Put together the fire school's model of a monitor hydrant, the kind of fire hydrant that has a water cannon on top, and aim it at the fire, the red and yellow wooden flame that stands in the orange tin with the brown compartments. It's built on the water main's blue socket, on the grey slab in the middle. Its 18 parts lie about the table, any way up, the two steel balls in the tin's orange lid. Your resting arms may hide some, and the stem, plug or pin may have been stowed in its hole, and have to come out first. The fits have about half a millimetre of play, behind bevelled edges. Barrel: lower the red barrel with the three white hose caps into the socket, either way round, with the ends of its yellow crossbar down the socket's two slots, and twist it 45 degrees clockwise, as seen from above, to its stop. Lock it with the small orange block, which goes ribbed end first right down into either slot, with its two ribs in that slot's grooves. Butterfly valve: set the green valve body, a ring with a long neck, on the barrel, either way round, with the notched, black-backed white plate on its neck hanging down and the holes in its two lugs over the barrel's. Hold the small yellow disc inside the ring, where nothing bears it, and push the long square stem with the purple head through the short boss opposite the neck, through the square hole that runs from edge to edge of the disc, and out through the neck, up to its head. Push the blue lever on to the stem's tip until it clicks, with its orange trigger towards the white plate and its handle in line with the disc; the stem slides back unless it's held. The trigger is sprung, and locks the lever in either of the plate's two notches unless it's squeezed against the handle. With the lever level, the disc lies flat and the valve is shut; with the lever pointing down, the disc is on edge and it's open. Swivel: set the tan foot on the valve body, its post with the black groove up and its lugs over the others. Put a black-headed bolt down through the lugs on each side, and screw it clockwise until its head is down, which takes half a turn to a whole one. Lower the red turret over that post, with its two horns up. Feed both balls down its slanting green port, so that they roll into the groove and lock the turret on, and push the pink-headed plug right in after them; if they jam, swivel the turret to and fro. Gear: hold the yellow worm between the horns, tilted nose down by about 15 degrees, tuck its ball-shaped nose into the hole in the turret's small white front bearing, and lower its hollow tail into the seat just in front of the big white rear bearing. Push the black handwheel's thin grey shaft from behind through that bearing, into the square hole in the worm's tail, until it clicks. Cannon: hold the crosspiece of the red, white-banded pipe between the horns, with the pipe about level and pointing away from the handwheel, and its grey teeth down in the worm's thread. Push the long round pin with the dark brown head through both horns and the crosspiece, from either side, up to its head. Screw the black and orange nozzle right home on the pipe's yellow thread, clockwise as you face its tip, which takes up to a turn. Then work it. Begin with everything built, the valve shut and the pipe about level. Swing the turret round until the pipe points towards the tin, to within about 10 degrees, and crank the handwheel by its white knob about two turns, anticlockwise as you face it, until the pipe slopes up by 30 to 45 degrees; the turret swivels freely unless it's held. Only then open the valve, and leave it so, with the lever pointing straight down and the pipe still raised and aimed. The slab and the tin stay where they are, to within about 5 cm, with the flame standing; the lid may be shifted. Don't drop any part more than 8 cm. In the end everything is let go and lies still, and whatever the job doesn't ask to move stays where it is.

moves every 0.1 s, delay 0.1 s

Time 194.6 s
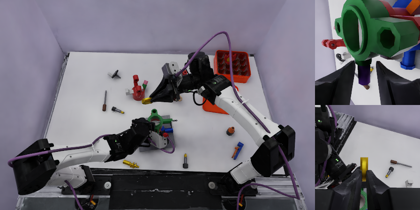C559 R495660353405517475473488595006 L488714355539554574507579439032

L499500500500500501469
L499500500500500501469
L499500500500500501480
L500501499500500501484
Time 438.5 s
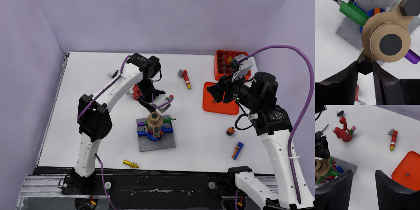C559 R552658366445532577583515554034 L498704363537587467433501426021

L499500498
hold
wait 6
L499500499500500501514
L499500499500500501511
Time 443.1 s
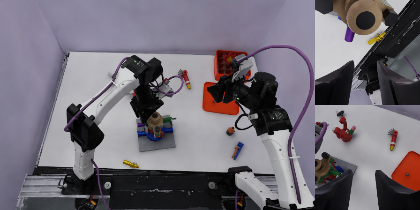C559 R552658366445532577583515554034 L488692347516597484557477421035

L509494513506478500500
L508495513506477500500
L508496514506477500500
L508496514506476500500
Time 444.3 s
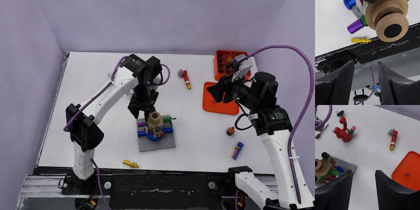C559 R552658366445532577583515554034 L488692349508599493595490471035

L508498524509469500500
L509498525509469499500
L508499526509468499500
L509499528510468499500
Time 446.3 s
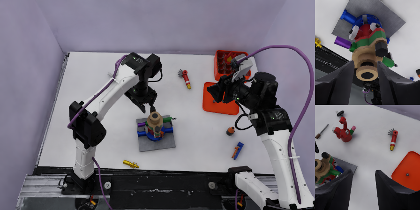C559 R552658366445532577583515554034 L490696363494600507568499573035

L516502520510498496500
L514500519509499497500
L512500517509499497500
L512500517508500497500
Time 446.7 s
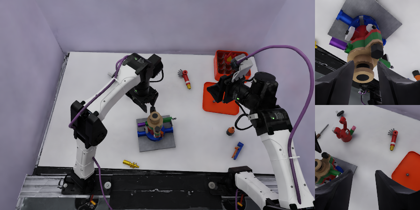C559 R552658366445532577583515554034 L491697364495599508567497574035

L512499517509500497500
L511499515508500497500
L509499513506500497500
L507499509504500498500
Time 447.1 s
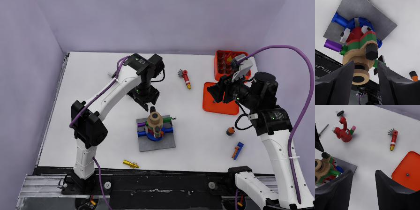C559 R552658366445532577583515554034 L493697366495599513567494574035

L504499506
L502499503
hold
hold
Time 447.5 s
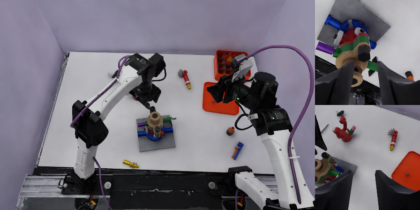C559 R552658366445532577583515554034 L494697369497599516566490574035

L499499499
L499499499
L499499498
L499499498
L499500498
L499500498
hold
L500503495493500498500
L500506492486500496500
L501510497485500495500
L501514502485499495500
L499512503489499496500
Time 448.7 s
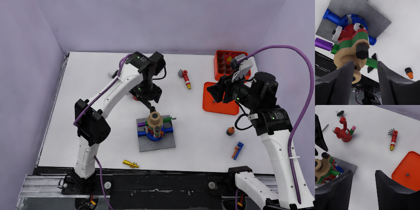C559 R552658366445532577583515554034 L495698369500600509566493575035

L500510499493500497500
L501508494495501497500
L501509492496501498500
L501509493497501498500
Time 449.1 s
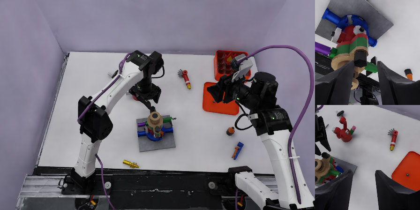C559 R552658366445532577583515554034 L495702370500600503564498577035

L501507494498501498500
L501504495
L500503493498501498500
L501500493
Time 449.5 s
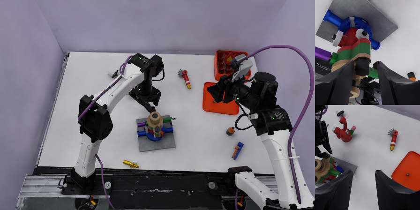C559 R552658366445532577583515554034 L495705369499600501564500577035

L501496494500501497500
L501496494500501497500
L501495494500501497500
L501495494
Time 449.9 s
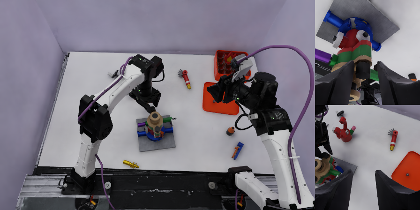C559 R552658366445532577583515554034 L495707369499600500564501577035

L501495494
L501495495
L501495497
L501496499
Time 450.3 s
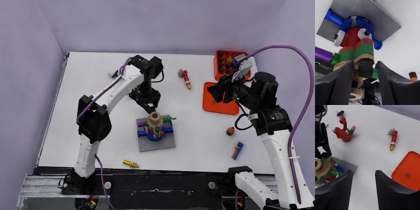C559 R552658366445532577583515554034 L495706367500600499564500577035

L501498499
hold
hold
L499501500500501501494
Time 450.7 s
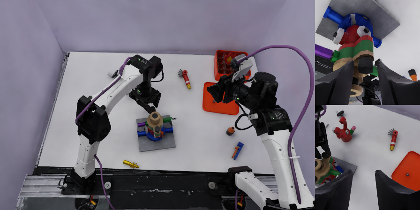C559 R552658366445532577583515554034 L495705367502600500565499576035

L499501501500500501494
L499501500500500501488
L499501500500500501488
L499501500499500500488
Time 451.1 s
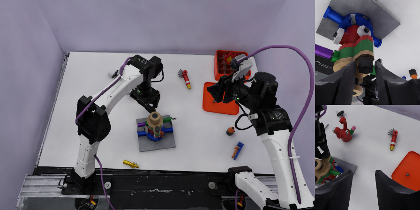C559 R552658366445532577583515554034 L495705367502600500565499576025

L500501500499500500488
L500500500499500500489
L499501500500500501494
L499501501500500501494
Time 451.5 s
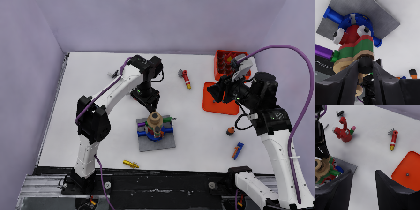C559 R552658366445532577583515554034 L495705367502600500565499576020

L500500501500508500494
L500500501500516500504
L501500501500523500500
L502501502500526501500
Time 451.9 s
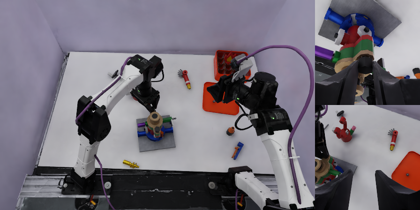C559 R552658366445532577583515554034 L495705367502600500571499571021

L502501502500528501500
L501501502500529501500
L501501502500530501500
L500501501500530501500
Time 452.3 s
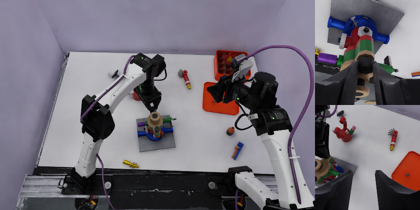C559 R552658366445532577583515554034 L496705367502600500586499551021

L499501500500527501500
L498501500499525501500
L497501499499523501500
L497501499499522501500
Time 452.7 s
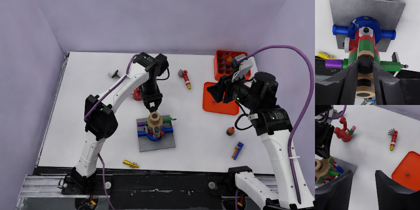C559 R552658366445532577583515554034 L497705367502600500595498530021

L498501501500524501500
L500501503501526501500
L501501503501528500500
L500501503502529500500
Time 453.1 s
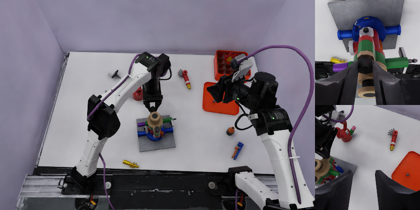C559 R552658366445532577583515554034 L497705368502600499600498506021

L500501502503529499500
L501501503504530499500
L501501503504530499500
L501501503504530499500
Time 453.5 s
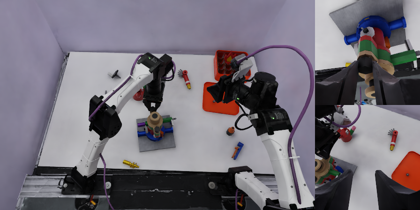C559 R552658366445532577583515554034 L497705367503600501598498479021

L500501502504530500500
L500501502503530500500
L500501501503530500500
L501501501503530501500
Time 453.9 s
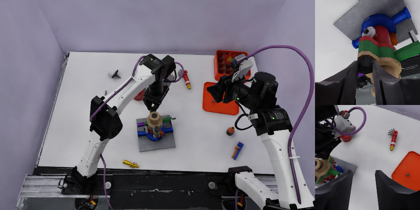C559 R552658366445532577583515554034 L497706367503600501588498453021

L500501501503530501500
L500501501502530501500
L500501500502530502500
L500501500501530502500
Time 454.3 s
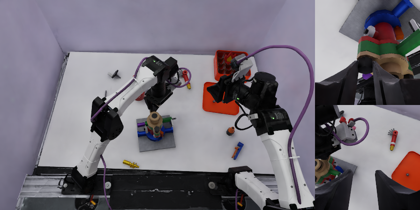C559 R552658366445532577583515554034 L498706366503600502572499430021

L499501500501530503500
L499501500500530503500
L499501501500530503500
L499501501499530503500
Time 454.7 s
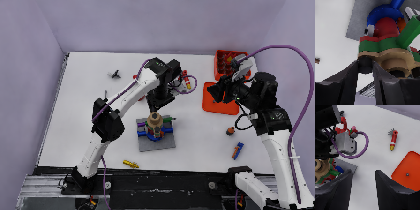C559 R552658366445532577583515554034 L498706366503600502550500413021

L500501501499527503500
L500501500499524503500
L500501500499516503500
L499501501499510502500
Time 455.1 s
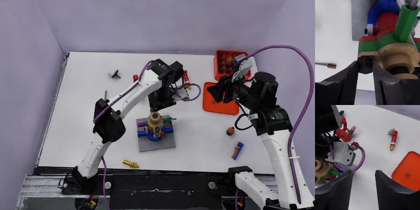C559 R552658366445532577583515554034 L499706365502600500527500404021

L499501501499505502500
L498501501499503502500
L498501501
L498501501
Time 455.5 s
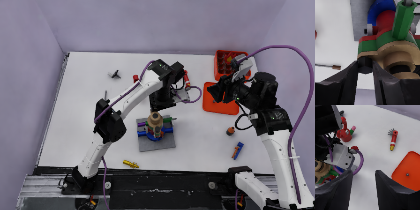C559 R552658366445532577583515554034 L499706365501600500521500402021

hold
hold
hold
hold
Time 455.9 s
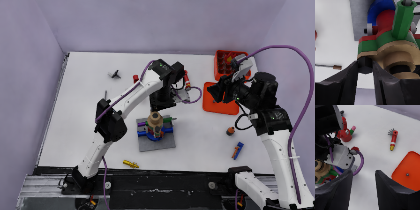C559 R552658366445532577583515554034 L499706366500600499520499402021

L499500500500499500514
L499500500500499500506
hold
L502501501501499499495
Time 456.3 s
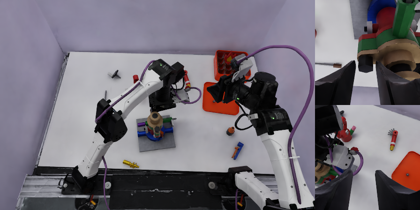C559 R552658366445532577583515554034 L498706365499600499520499402029

L503501501
L503501501
L502501501
L499495501502499498500
L494490500502499497500
L489484499503496496500
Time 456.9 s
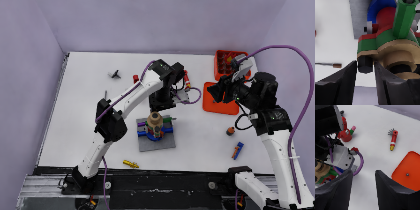C559 R552658366445532577583515554034 L498706365498600499520499402026

L486479497504494495500
L483480498504487495500
L481483499503481496500
L484488501502476496500
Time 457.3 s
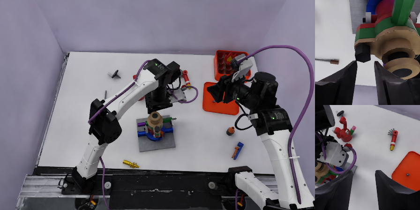C559 R552658366445532577583515554034 L495704364500600500523500403026

L486491501501474497500
L490492501500472497500
L492490501501472497500
L494489501501472496510
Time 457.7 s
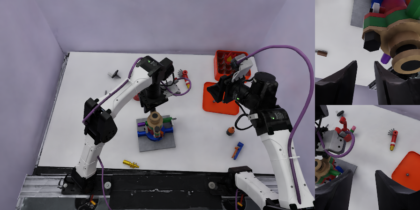C559 R552658366445532577583515554034 L490702365500600501547500412026

L494488500501472496510
L495486501501472496508
L496485500501472496500
L498484500502472495500
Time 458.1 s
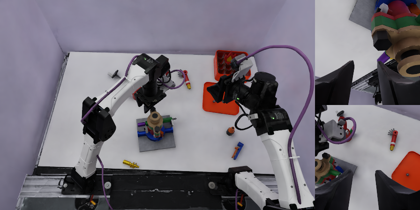C559 R552658366445532577583515554034 L488702366501600501567500426036

L499484500502473495500
L499484500502473495500
L499484501502474495500
L500484501502474495500
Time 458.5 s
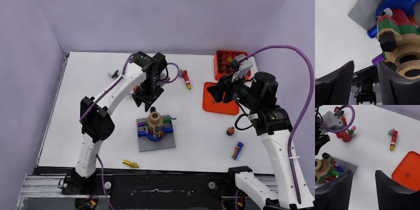C559 R552658366445532577583515554034 L487701366502600502583500444036

L501483501502474495500
L501483501502474495500
L501482501502475495500
L501483501501475495500
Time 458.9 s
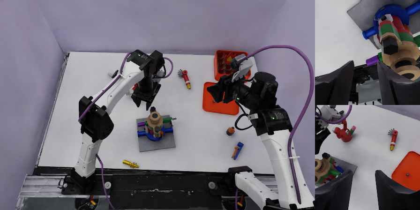C559 R552658366445532577583515554034 L488700367502600502592499462036

L501483501501475495500
L502484501501475495500
L502485500501475496500
L503485500501475495500
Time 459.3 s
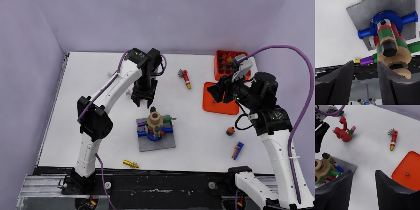C559 R552658366445532577583515554034 L488699368503600503599497485036

L503485501501475495500
L503485501502474495500
L503485502502474495500
L503486501502476495500
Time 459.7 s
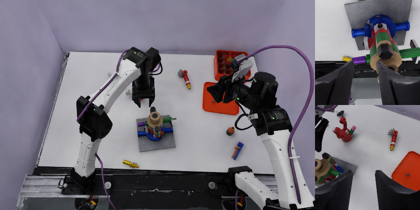C559 R552658366445532577583515554034 L488698368504600504600496507036

L502488499501478496500
L502490500500477496500
L504492500500475496500
L506495501500472496500
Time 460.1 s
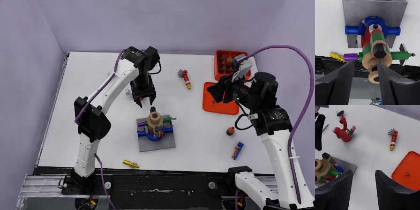C559 R552658366445532577583515554034 L489697369504600505596494527036

L507496501500470495500
L509497502501473495500
L510497503502478495500
L511497503502482496500
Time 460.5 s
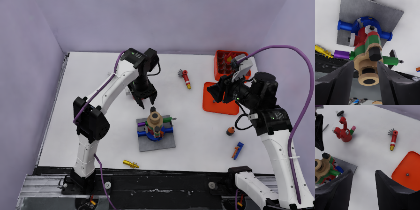C559 R552658366445532577583515554034 L491698369504600504587494550036

L510498503502484496500
L510498502502486496500
L508497500502490497500
L506494499502494497500
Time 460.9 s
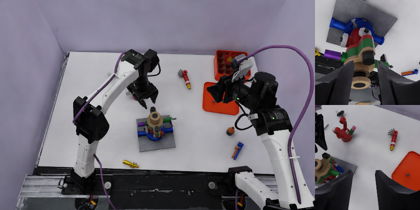C559 R552658366445532577583515554034 L492700370505600505578493562036

L505492499502497497500
L503492498502498498500
L503492498502499498500
L503492498502499498500
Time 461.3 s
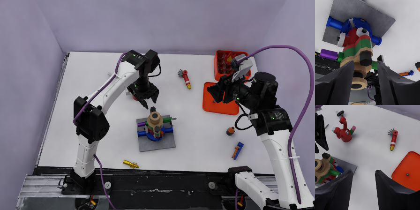C559 R552658366445532577583515554034 L493700370505600506576493565036

L502492498
L502495498
L501498499
hold
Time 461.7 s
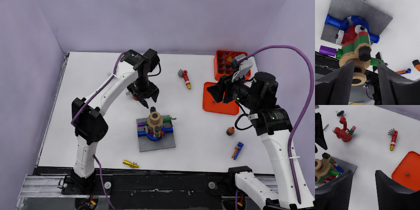C559 R552658366445532577583515554034 L493697370507599508575490565036

L500503500
L500503500
L500503500
hold
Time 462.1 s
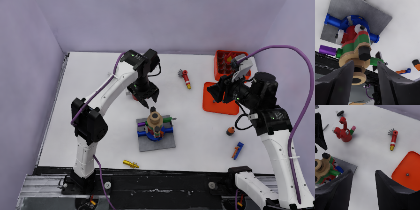C559 R552658366445532577583515554034 L494697370507599508575490565036

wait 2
L503507501496497502500
L505512502492494505500
L506517500492494505500
L505520498493496505500
L501520492494497504500
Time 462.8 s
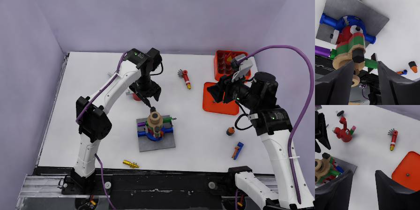C559 R552658366445532577583515554034 L496699371506600506573492568036

L499515493496498503500
L499513494496499502500
L500509496
L501507496499500501500
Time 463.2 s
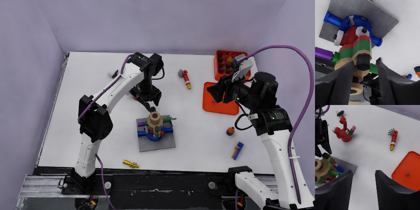C559 R552658366445532577583515554034 L495704369502600500572498569036

L500508495
L501504496
hold
hold
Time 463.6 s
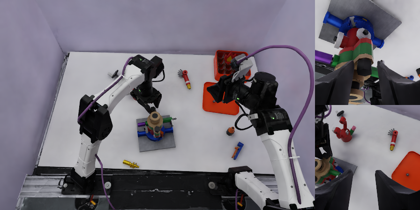C559 R552658366445532577583515554034 L495707368502600499572499569036

hold
L499499498
L499499498
hold
hold
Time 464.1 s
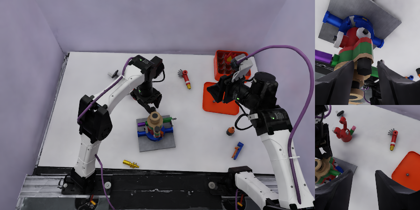C559 R552658366445532577583515554034 L496707368502600500572499569036

hold
L500499500499500500494
L500499500499500500494
L500499500499500500488
L500499501500500500488
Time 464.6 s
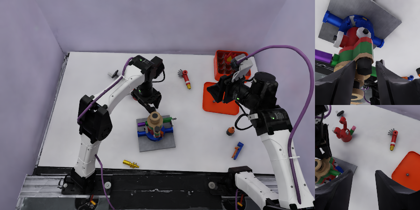C559 R552658366445532577583515554034 L496707367502600500572499569029

L499499501500500501488
L499499501500500501488
L500499501500500500489
L500499501500500500494
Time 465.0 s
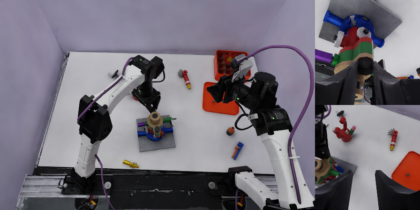C559 R552658366445532577583515554034 L496706367502600499572499569021

L500499501500500500494
L500499502500508500494
L501500502500516500504
L501500502500523500500
